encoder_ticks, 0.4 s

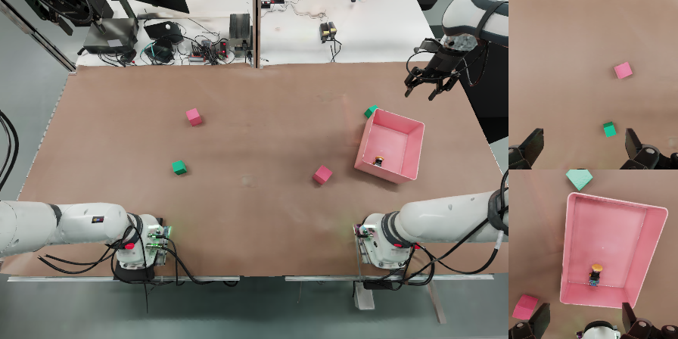R joints -4 -2 -6 -112 -1 94 6, 462 -602 327, -30 2 -95, -22 -97 5, 78. L joints 2 -9 -7 -90 0 85 -8, 503 491 555, 6 2 -100, 7 -100 -1, 85. Camera -52 20 935, 35 1 -94, 0 -100 -1
2007,2029,1985,772,2034,3112,2116,78,2072,1941,1967,1023,2048,3014,1954,85

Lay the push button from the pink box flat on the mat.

1990,2001,1967,633,2067,3192,2136,72,2072,1941,1967,1023,2048,3014,1954,85
